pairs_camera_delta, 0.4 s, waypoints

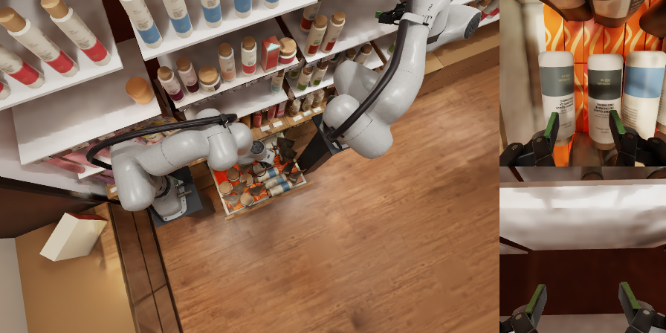R 552 -632 910, -32 -63 71, -92 38 -8, 91. L 70 -46 1427, 11 14 98, 41 89 -17, 67. Camera 1120, -1 -25 -97

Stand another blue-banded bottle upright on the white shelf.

L: position x=+25 y=+59 z=-36 rotation rx=-2.6 ry=+1.9 rz=+0.3 grip=-16
